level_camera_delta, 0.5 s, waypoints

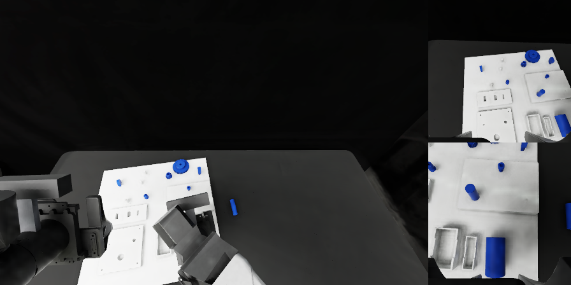R -33 560 116, -11 86 50, 97 -2 25, 49. L -242 404 112, -3 68 73, 100 0 5, 74. Camera 621, 1 76 65, 100 -2 0

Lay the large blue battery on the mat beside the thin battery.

R495486497505502503501 L500500500
